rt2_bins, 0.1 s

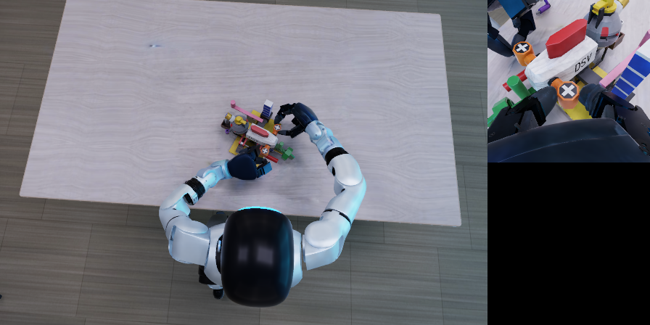R 363 -77 94, -28 76 -59, 94 34 -1, 22, tips -17 75 127, -16 105 125, -51 51 54. L 257 -30 83, 54 -60 -59, -30 -79 54, 0, tips -1 80 122, 0 85 126, 43 43 56. Camera 31 27 996, 23 1 -97, 3 -100 0

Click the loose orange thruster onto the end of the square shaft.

0 128 128 129 128 128 128 255 128 128 128 128 128 128 128 128 128 128 128 128 128 128 128 255 128 128 128 128 128 128 128 128 128
